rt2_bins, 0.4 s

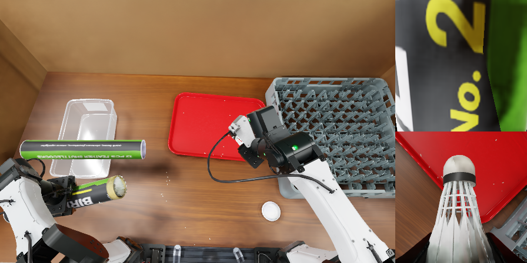R 321 -106 247, 39 9 -92, 68 -70 22, 41. L 162 449 134, 0 -7 -100, 98 19 -1, 68. Camera 75 54 891, 41 0 -91, 3 -100 1

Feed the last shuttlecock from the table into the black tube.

0 125 167 128 125 126 169 153 128 128 128 128 128 128 180
